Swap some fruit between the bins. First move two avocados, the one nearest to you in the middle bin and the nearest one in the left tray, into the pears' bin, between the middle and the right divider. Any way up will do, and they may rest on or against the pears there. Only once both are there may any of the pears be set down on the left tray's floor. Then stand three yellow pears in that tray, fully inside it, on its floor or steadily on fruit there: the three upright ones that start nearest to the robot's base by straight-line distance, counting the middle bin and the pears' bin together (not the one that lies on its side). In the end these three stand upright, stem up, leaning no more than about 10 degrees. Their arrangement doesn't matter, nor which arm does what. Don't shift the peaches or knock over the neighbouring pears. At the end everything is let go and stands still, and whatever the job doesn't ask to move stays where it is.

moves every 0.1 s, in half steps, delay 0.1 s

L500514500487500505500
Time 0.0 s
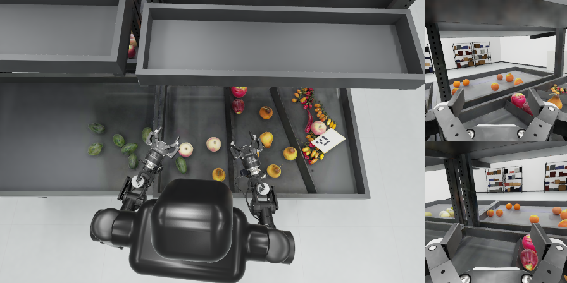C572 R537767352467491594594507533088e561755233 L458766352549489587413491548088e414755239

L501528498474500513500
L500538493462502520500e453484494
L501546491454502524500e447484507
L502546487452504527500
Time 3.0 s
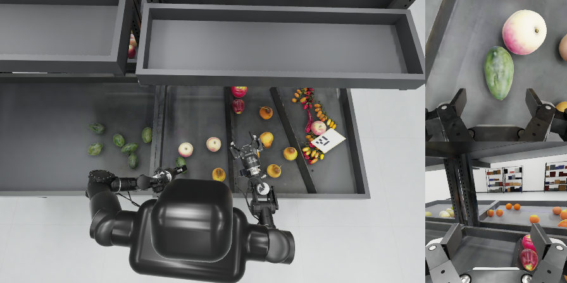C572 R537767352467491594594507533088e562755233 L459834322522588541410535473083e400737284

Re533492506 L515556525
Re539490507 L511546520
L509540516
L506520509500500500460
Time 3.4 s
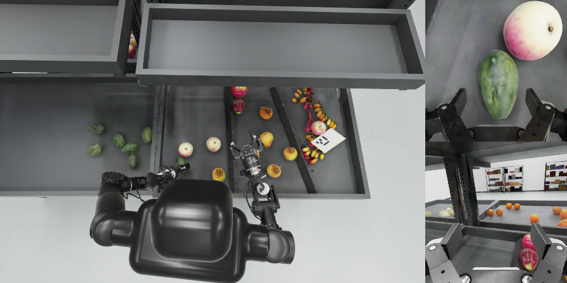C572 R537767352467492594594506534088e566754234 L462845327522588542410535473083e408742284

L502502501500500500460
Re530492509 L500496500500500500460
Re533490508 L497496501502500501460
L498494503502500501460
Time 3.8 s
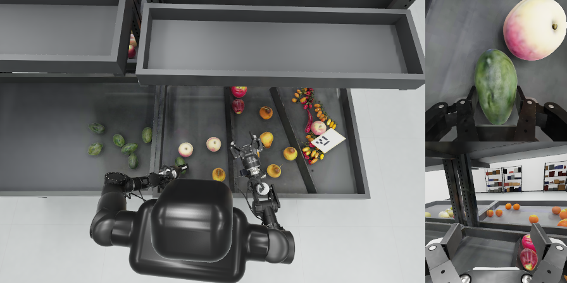C572 R537767352467491594594507533088e567753234 L462846327522588541410535473054e410743283

L499494502500500500460
R496506492496494492500 L499466502502502501490
R490512483494488484500 L502436501
R482520473491482474500 L516426501508524506490
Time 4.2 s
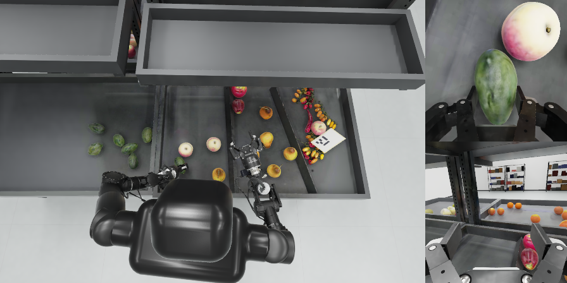C572 R536767351464494593593504536088e571752234 L462842327521588542410534473054e408741285

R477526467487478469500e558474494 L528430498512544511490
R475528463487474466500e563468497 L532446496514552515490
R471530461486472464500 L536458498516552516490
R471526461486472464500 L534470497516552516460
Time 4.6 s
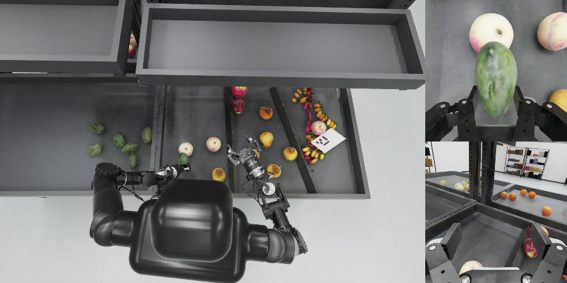C572 R531772345450511586585488551088e580748233 L468829326527587542404528504042e404734291

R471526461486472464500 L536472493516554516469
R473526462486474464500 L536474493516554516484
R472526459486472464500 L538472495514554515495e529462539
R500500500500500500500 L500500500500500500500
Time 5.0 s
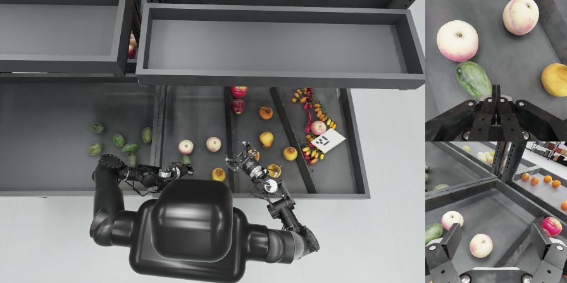C572 R525778338440534572568474569088e588743235 L475824324533586539410515542000e407729297

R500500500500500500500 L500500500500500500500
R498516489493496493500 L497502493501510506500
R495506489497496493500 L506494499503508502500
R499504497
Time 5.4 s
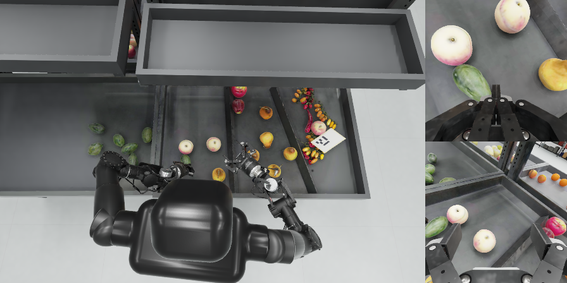C572 R524778337439537571565473570088e589742236 L476824324533586539412513546000e409727299

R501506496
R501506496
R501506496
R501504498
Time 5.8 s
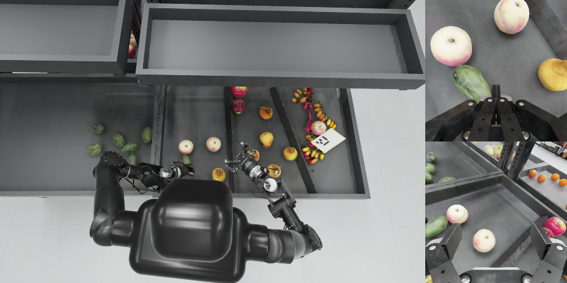C572 R524778337440537571565472570088e589742236 L476823324533586539412513546000e409727299

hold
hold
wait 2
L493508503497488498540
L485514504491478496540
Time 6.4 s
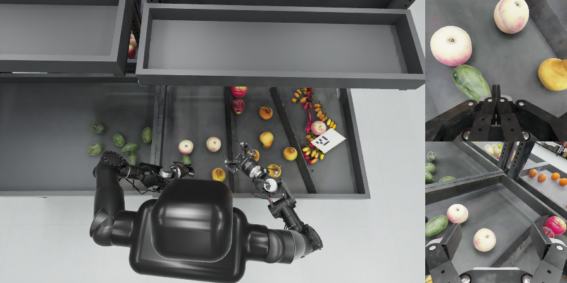C572 R524778337440537571565473570088e590741236 L476824324533586539412514545005e409727299

L478518507489470495540
L476518510489466495540
L474520509487464494540
L476520510487464494527
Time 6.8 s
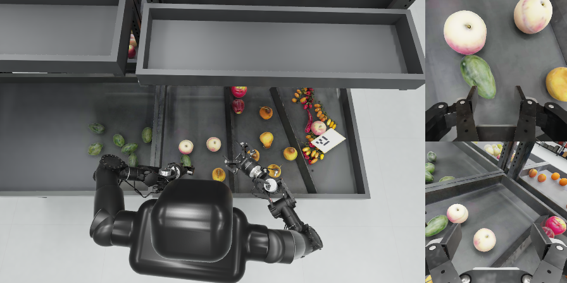C572 R524778337440537571565473570088e590741236 L472827325528588538405520524062e408730297

L474520509489462495511e502506497
L474520509490464493500e504506498
L480516508490470493500
L479516510491470496500
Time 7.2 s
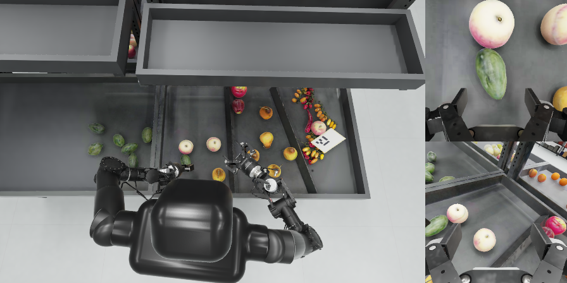C572 R524778337440537571565473570088e590741236 L467832326522590537403525498081e408732295

L493532517495482497500
L507550522
L511552522
L512548521
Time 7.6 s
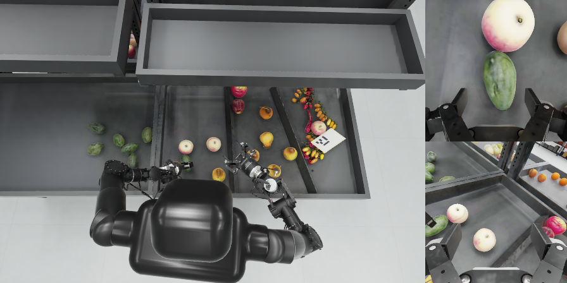C572 R524778337440537571565473570088e590741236 L466839329520591536404526487081e412736293

L509540518
L507534515
L503516509500500500460
L503502502500500500460e500510490
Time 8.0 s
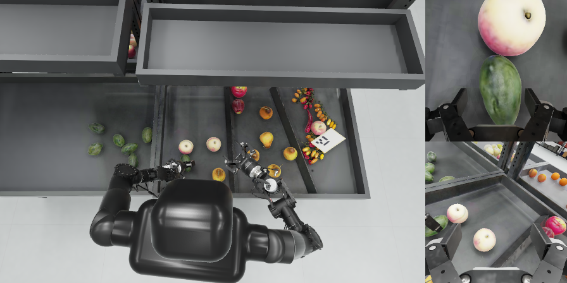C572 R524778337440537571565473570088e590741236 L468847332520591536404526487076e418740291

L502496501500500500460e492508490
L498496499498496499460
L497494498500498500460
L498494496500500500460
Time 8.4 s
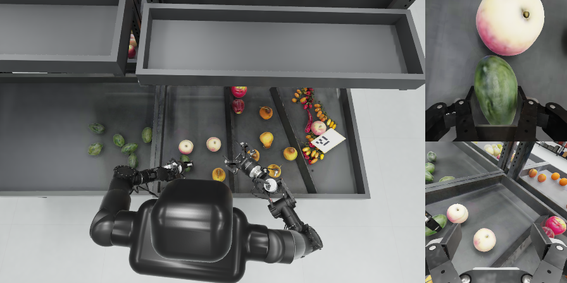C572 R524778337440537571565473570088e590741236 L468846332520591536404526487057e418741289

L501468484
L500444471502504501490
L517432473508526503490
L528434478513544509490
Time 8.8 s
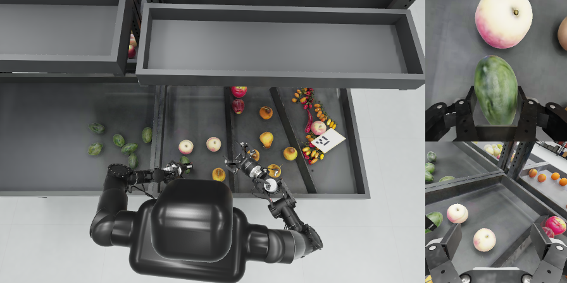C572 R524778337440537571565473570088e590741236 L469839327521591536404525492056e413738291

L534444487516552511490
L536456493516554511490
L533464498515554513490e520458541
L534466499515554513490e526456540
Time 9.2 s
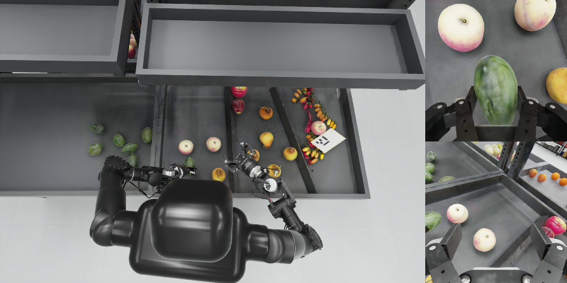C572 R524778337440537571565473570088e590741237 L476829324527589537406516529056e412731297

R492506490497492491500 L539466500516556511490
R488512479493484483500 L538466497516556511490
R482516470489478473500 L538468497515556513490
R478520465489474466500 L538468497515556513490
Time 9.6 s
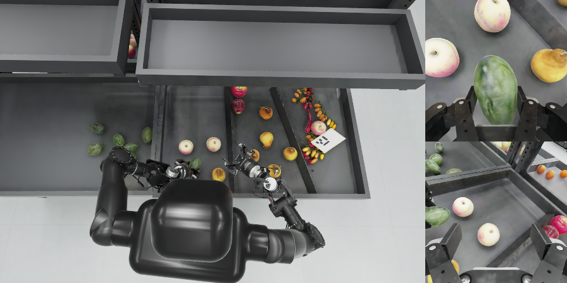C572 R523781334439546564558470576088e592739239 L483823322533588535424503565056e417723304

R473520462489470463500 L537466499516554511490
R471522461486468461500 L536466498516554511490
R473520462486468461500 L537468499515556513490
R472518463488468460500e506462587 L537468499515556513490
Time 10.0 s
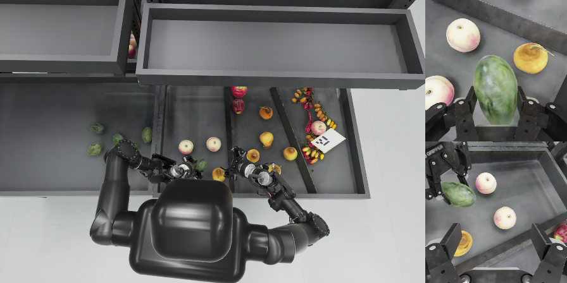C572 R518787326443568545532467589088e594735249 L490817321538587530456489589056e423715308

R469528464488468460500e492462596 L534468499515552510490e519470511
R467534467488468460500 L531472497515548510490e514476507
R459550486492478473500 L524478500510534507490
R454562503496486485500 L522480500508528506490
